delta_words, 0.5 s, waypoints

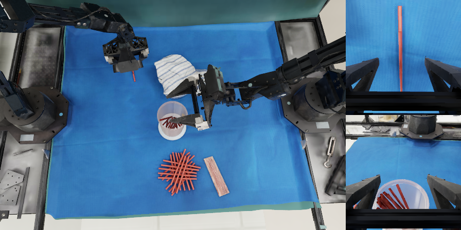R 2 621 227, -96 25 -13, -14 0 99, 67. L -154 762 464, -1 100 -1, -98 -2 -22, 67. Camera 795, 1 95 32, 100 -1 0

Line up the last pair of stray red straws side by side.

R right 0 tipaway 0 open 1 L right 2 down 7 away 7 tipaway 0 close 21
